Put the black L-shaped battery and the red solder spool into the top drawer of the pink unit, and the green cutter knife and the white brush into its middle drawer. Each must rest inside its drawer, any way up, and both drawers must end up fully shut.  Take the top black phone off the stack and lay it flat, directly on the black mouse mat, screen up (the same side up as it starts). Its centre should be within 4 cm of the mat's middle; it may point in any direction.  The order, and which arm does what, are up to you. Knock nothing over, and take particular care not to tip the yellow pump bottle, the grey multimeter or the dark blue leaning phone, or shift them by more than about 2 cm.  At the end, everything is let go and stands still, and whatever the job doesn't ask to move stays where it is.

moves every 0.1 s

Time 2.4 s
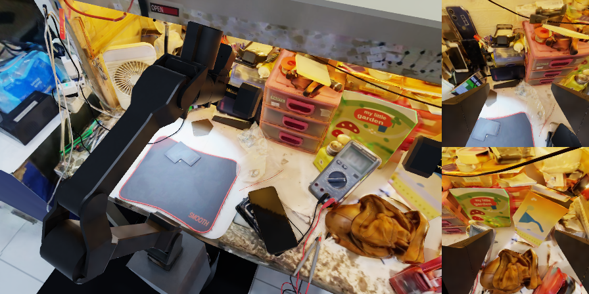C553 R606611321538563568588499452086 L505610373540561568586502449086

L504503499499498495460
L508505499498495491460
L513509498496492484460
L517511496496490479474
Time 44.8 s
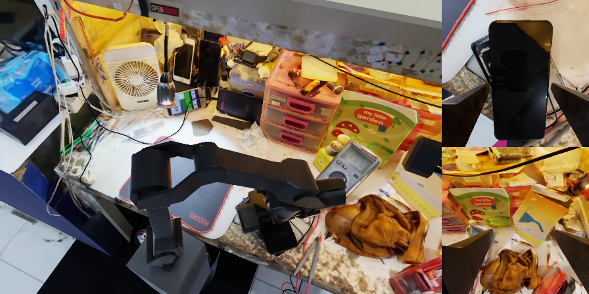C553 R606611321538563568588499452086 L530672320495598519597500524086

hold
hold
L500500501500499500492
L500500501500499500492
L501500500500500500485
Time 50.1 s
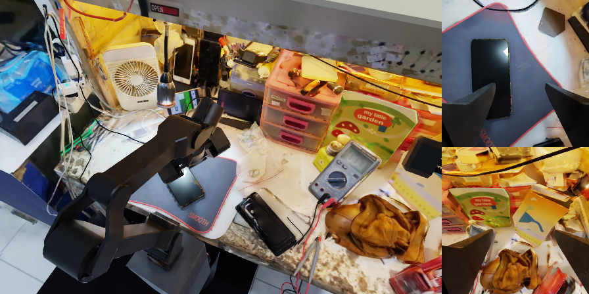C553 R606611321538563568588499452086 L483660358495590544587482546062

L551473513525504483485
L552477513523504480485
L551483512519502476485
L552486512517502474485
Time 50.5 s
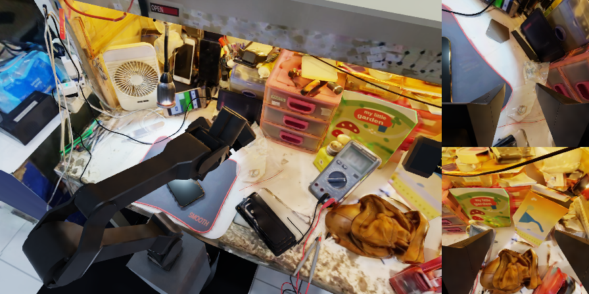C553 R606611321538563568588499452086 L504652364520570569578446532038

L552490513515501473485
L553493514513500472490
L552496513511500471507
L552498513509501470500
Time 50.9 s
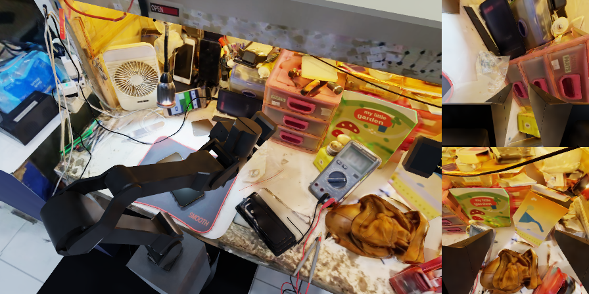C553 R606611321538563568588499452086 L525649370542543580551416519022

L550499512507503471500
L549498512506504471500
L541498510504505475500
L534498508503505479500
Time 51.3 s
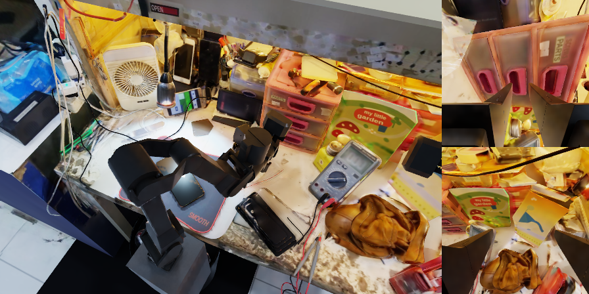C553 R606611321538563568588499452086 L542649376558518580518402509022

L523499506502503486500
L517499504501503489500
L508500502500502495500
L503500501
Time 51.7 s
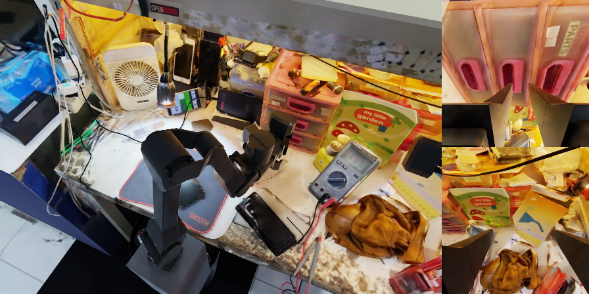C553 R606611321538563568588499452086 L548649377562509578506400507022

hold
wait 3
L500500501
L501499503
L502500504
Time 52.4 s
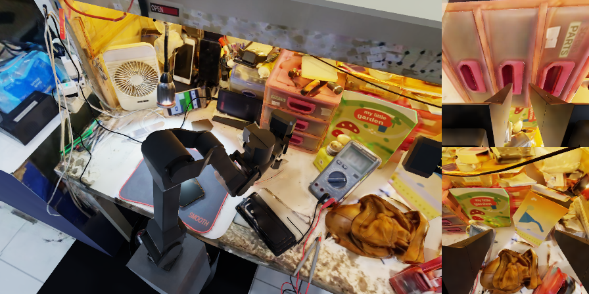C553 R606611321538563568588499452086 L548649378562509578506400507022

L502501504501500499500
L502501502
L502500502
L502500503
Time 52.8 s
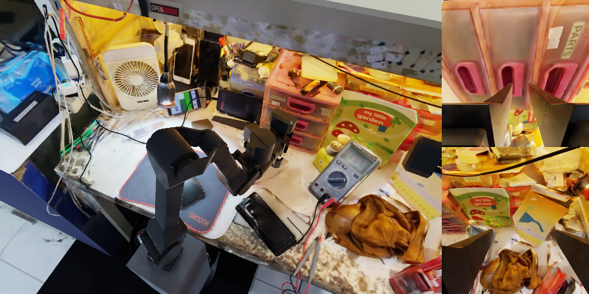C553 R606611321538563568588499452086 L549649379562508578505400506022

L502500504
L502501503
L502501503
L503500502
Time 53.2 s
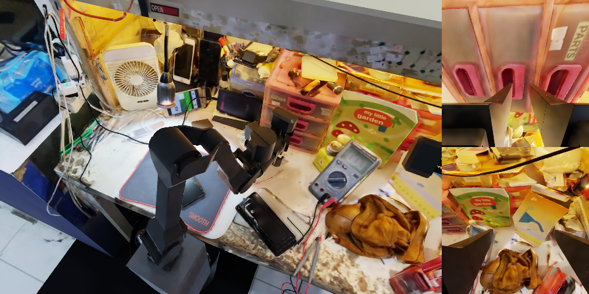C553 R606611321538563568588499452086 L550649380562508578506400506022

L503500502
L502500503
L502501503
L503500503
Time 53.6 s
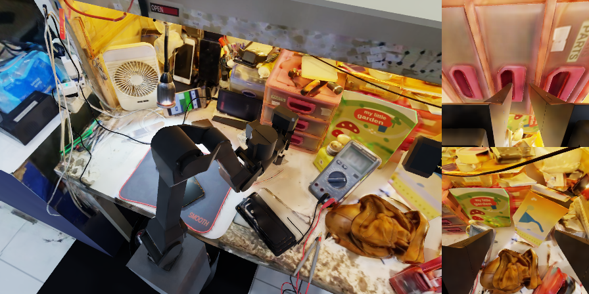C553 R606611321538563568588499452086 L551649382562508578506400506022

L503500502
L502500502
L502501502
L500500500
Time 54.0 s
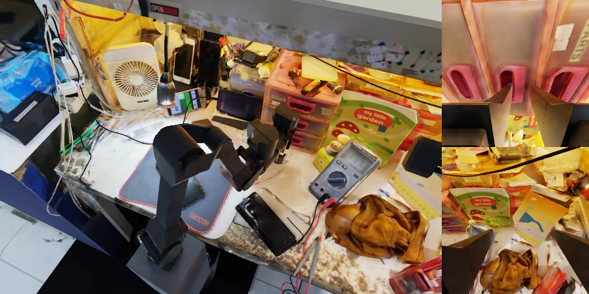C553 R606611321538563568588499452086 L551649382562508578505400506022

L500500500
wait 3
L500500500500500500495
L500499500500500500495
L500499500500500500490
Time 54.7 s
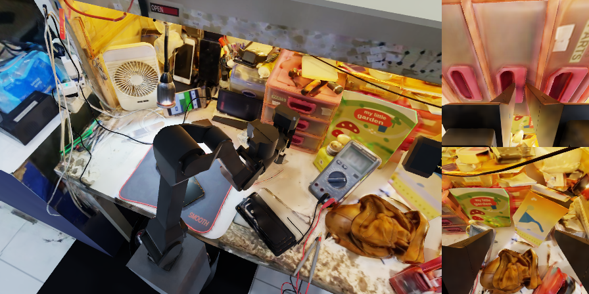C553 R606611321538563568588499452086 L551650382562508578506400506014

L500500500500500500493
L500500500500500500492
L500501500500500500495
L500500500500500500495
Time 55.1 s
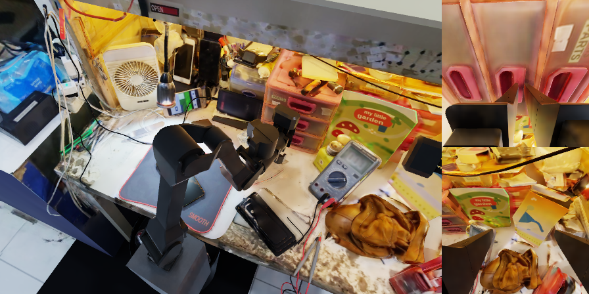C553 R606611321538563568588499452086 L551649382562508578505400506006

L500501500500500500495
L500500500500500500505
hold
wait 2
L495501491499502501500
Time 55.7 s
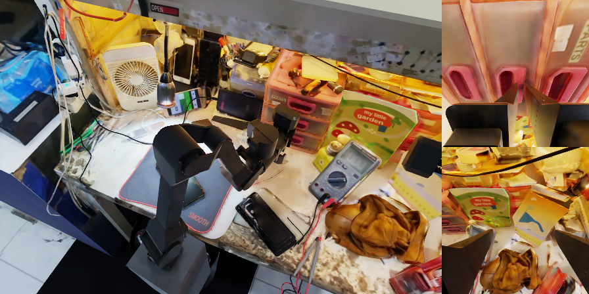C553 R606611321538563568588499452086 L551649382562508578505400506006

L491501482498504502500
L486501473497505503500
L485502469497506503500
L484501468497507503500
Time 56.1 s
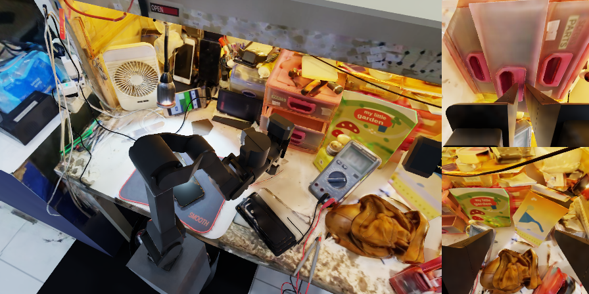C553 R606611321538563568588499452086 L546649371568513573509401510006

L484501467497507503500
L483501467498507503500
L483501467498507503500
L484502469498507503500
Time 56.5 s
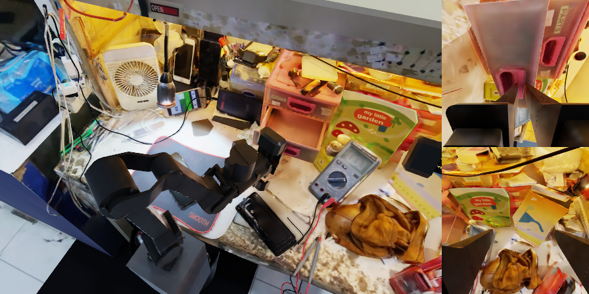C553 R606611321538563568588499452086 L540649358574518565514402512006

L486501470498507503500
L489501477498505502500
L492501483499504501500
L496501491
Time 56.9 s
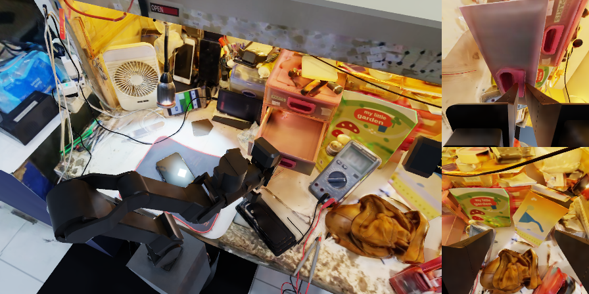C553 R606611321538563568588499452086 L536649350577521560517402513006

L498501496
hold
hold
hold
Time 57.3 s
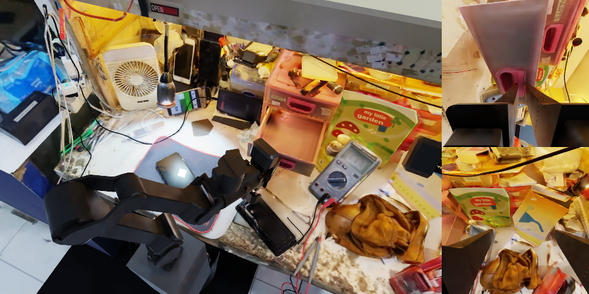C553 R606611321538563568588499452086 L536649349578521560516402513006

L500500499500500501521
L500500499500500501521
L501500500500500500513
hold
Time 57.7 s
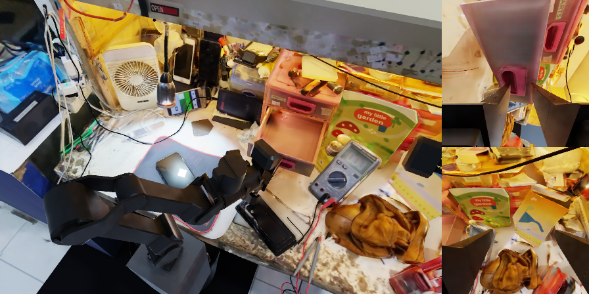C553 R606611321538563568588499452086 L536650349578521559517402512027

hold
hold
hold
hold
L494498497
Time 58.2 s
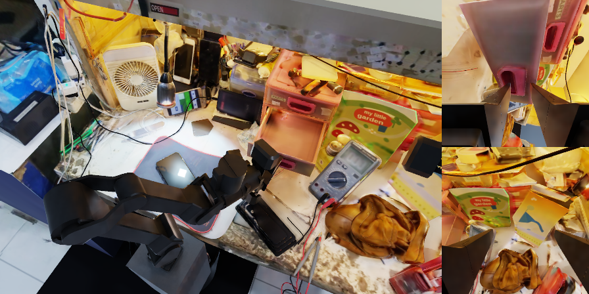C553 R606611321538563568588499452086 L536649349578521559517402512027

L488497493500500501500
L482498495501498507500
L479497500502497512500
L470494505503496519535
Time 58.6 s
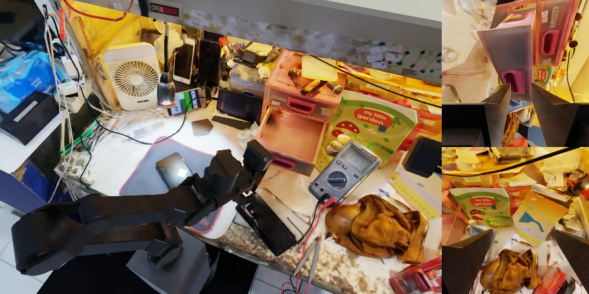C553 R606611321538563568588499452086 L528648347573529562528405512033

L463493508504496524535
L456493510504497528522
L452495512503498529500
L448496514502499528500
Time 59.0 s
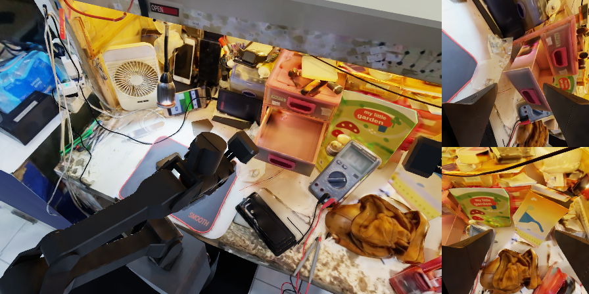C553 R606611321538563568588499452086 L510645352555551566561421510063

L446499515502500526500
L446502517501501523500
L446505518501501521500
L447506519501502519500
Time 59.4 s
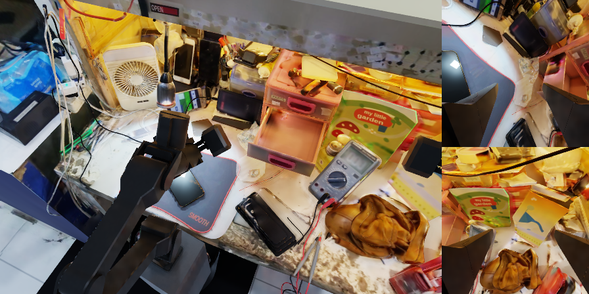C553 R606611321538563568588499452086 L488646358536565567582444509062

L447507519500503518500
L447507519499504517500
L447507519498504517500
L448507519498503516500
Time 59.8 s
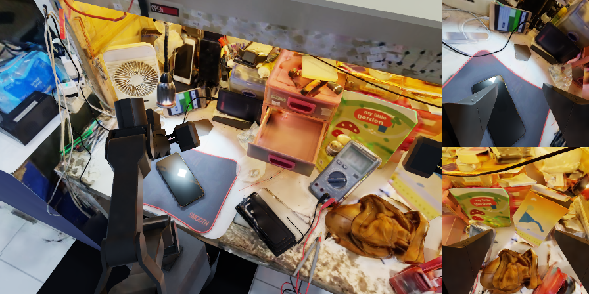C553 R606611321538563568588499452086 L466649365522574564594466506062

L450506518497504515500
L450507519496504514500
L448508520496505513500
L448510521496506511500
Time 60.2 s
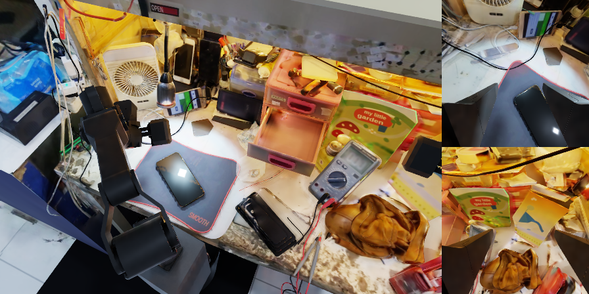C553 R606611321538563568588499452086 L445652372512580558599484502062

L449512522496506510500
L450514524496506508500
L451516524497506507500
L452517524497506506500
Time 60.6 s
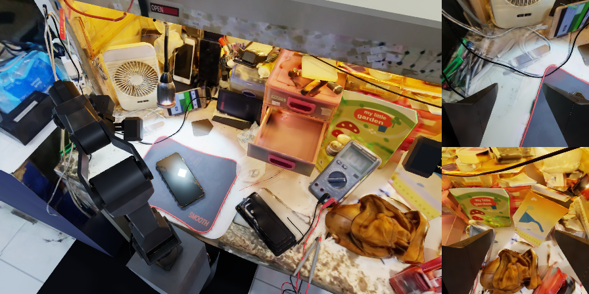C553 R606611321538563568588499452086 L424658381507585553600495495062

L455517523497506505500
L462515520498505503500
L468513517498505503500
L477510512499504502500
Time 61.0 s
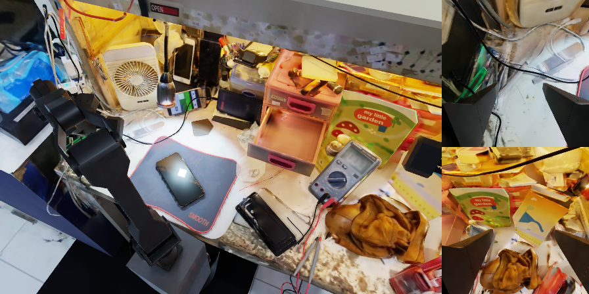C553 R606611321538563568588499452086 L410664388507586550599499488062

L484506509
L492503504
L498501502
hold
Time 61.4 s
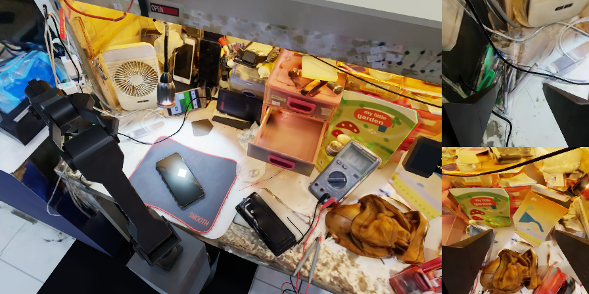C553 R606611321538563568588499452086 L406665389507586550599500487062

hold
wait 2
L502505501497506500495
L504508502496512500495
L507510504496518500490
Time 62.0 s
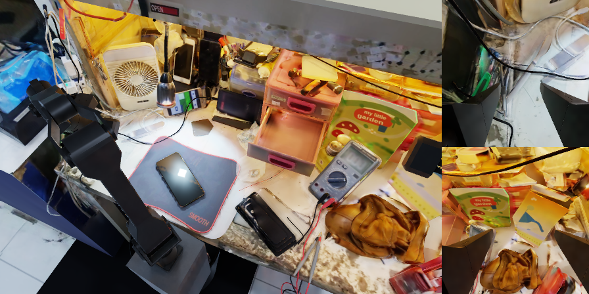C553 R606611321538563568588499452086 L407668390512588546597499476054

L508511505496520501490
L508512505497517501490
L507511505498513501490
L505511505499507501490
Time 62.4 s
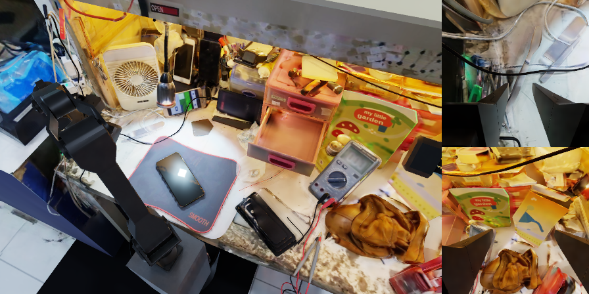C553 R606611321538563568588499452086 L410672392520590539590499457032

L504511506499503501496
L503507503
L502503501
hold
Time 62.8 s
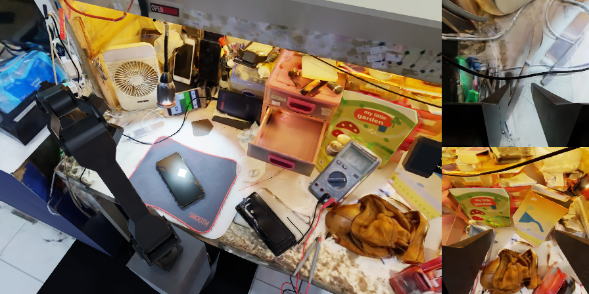C553 R606611321538563568588499452086 L410674393520590538590499456029

hold
hold
L501502501501501499500
L501503501
L500504501
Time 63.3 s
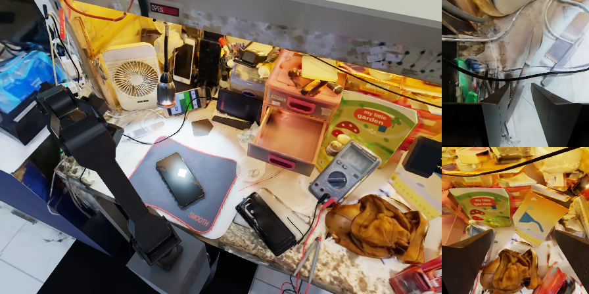C553 R606611321538563568588499452086 L410675393521590539589499455029

L500504500
L500504500
L500505500
L500505500
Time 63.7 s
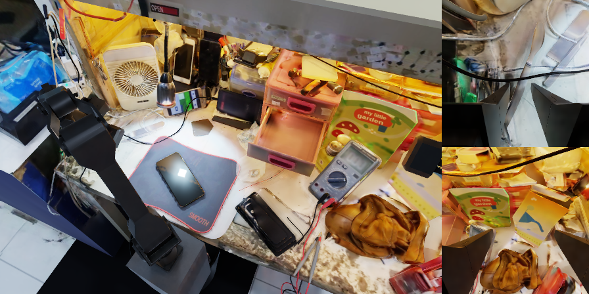C553 R606611321538563568588499452086 L410676393521590539589499455029

L500505500
L501506500
L500500500
L500500500
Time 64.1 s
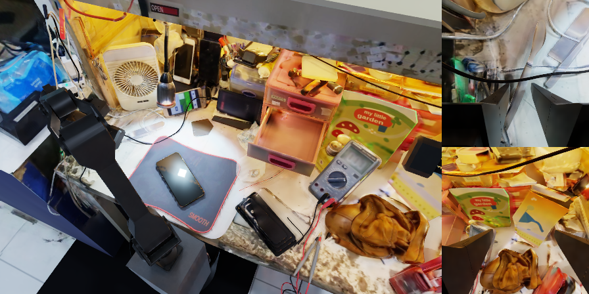C553 R606611321538563568588499452086 L410677394521590539589499454029

L499500499
L499500498
L499499498
L499499498
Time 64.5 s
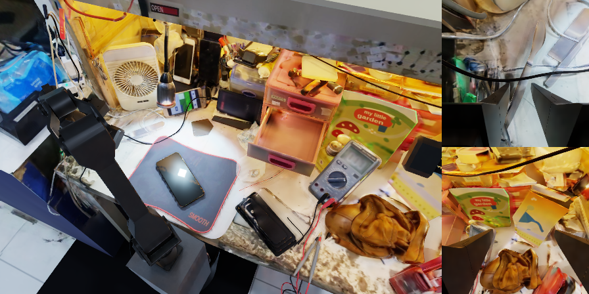C553 R606611321538563568588499452086 L410677393521590539589499455029

L499499498
L499498498
L500498498
L500499498
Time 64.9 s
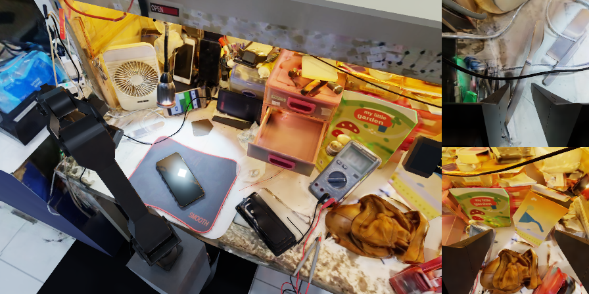C553 R606611321538563568588499452086 L410676393521590539589499454029

L499498498
L499499499
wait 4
L499503499
L499504500500499501500
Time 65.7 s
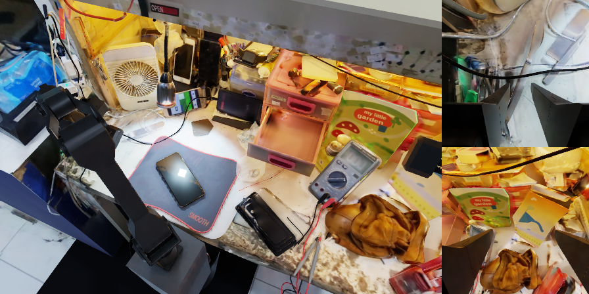C553 R606611321538563568588499452086 L410676392520590539589499455029

L500504499500499501494
L500502499500499500494
L500501499500499500488
L500500500500500500488
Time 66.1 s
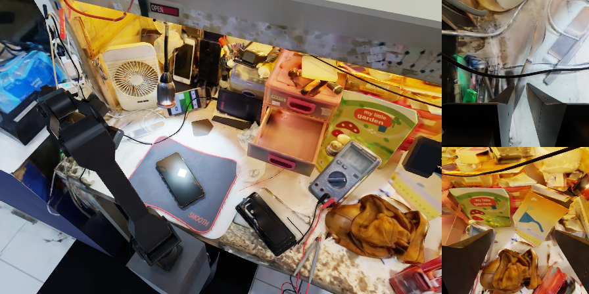C553 R606611321538563568588499452086 L410677392520590539589500455012

L501501499500500500491
L500500500500500500495
L501501499500500499495
L500500500500500500495
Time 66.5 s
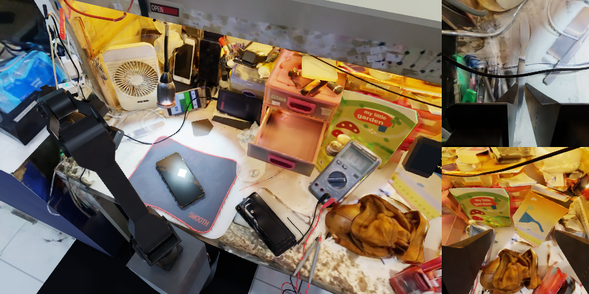C553 R606611321538563568588499452086 L410677392520590539589500455007

L499500500500500500495
L500500500500500500495
L501500500500500500504
L500500500
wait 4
L500500492500496500500
L500500483500491500500
L499500476499486499500
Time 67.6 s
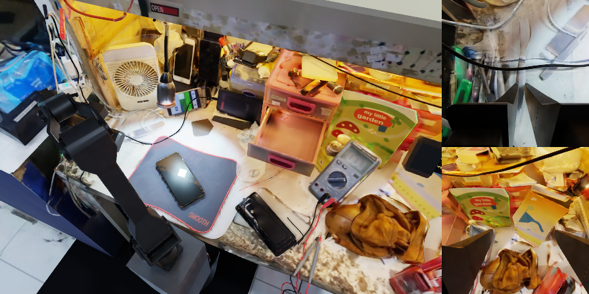C553 R606611321538563568588499452086 L410677388517590541593500462007

L499500473499485500500
L499499472500484500500
L499499472500484500500
L499499473501483500500
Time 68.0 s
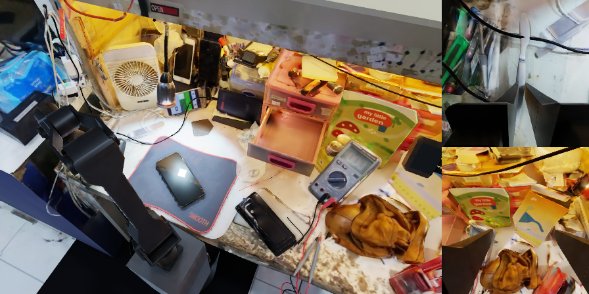C553 R606611321538563568588499452086 L410677377508590543599499484006

L499500473500482501500
L500500475500483501500
L499500476500484500500
L499499483501488500500
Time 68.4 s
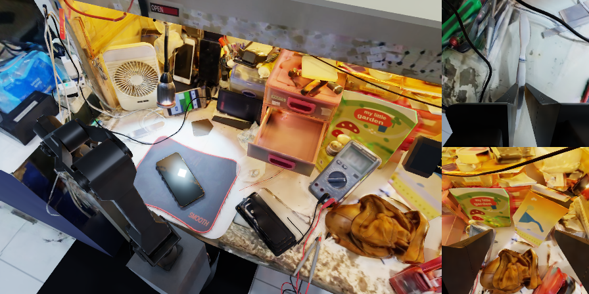C553 R606611321538563568588499452086 L411677367498590543600499506006

L499499487501491500500
L500499494500496501500
hold
hold
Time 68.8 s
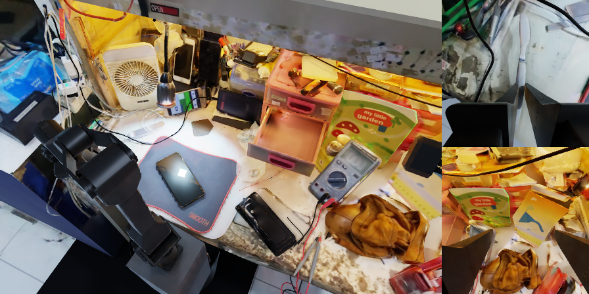C553 R606611321538563568588499452086 L411677365496590543599499511006

hold
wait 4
L503489497
L505479494501500500500
L517470489502505500500
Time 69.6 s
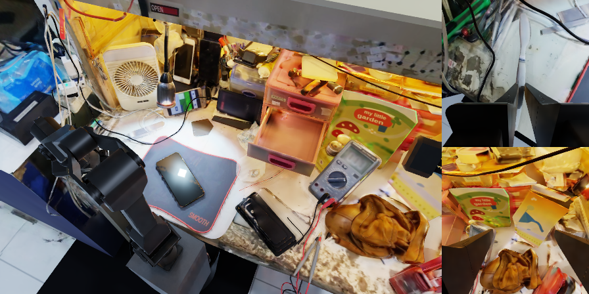C553 R606611321538563568588499452086 L413671363495590544599500511006

L529466484502509500500
L541467482501513500500
L545469482501515500500
L551474488501517500500
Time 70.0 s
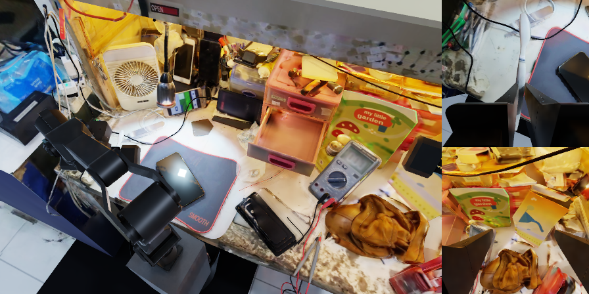C553 R606611321538563568588499452086 L429658357503589546600500493006

L554477493501517500500
L556481497500517500500
L556482498500517500500
L556482499500517500500
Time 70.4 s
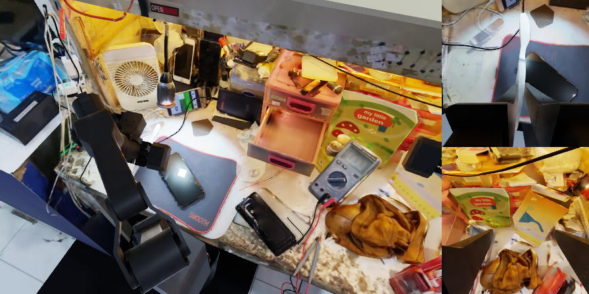C553 R606611321538563568588499452086 L452651356514589544595500469006

L557482499500517500500
L556483499500517500500
L556483499500517500500
L556485501500518500500
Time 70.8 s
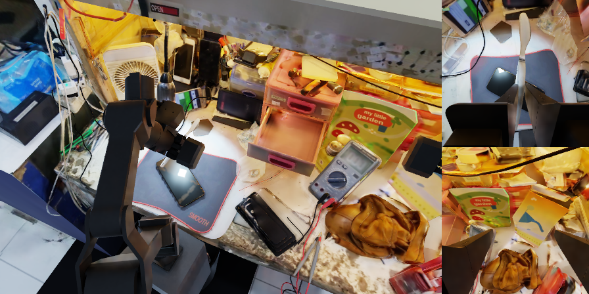C553 R606611321538563568588499452086 L475644357525589539585500447006

L556488503500518501500
L554492507499519501500
L553495509499519501500
L546498510499517500500
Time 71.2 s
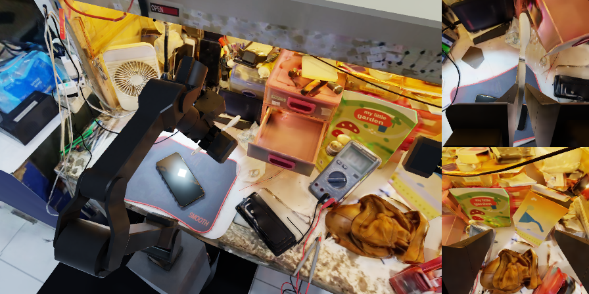C553 R606611321538563568588499452086 L496641360533590530568499427006

L540500510499516500500
L532501509499513501500
L529500508499512501500
L526500508500511501500
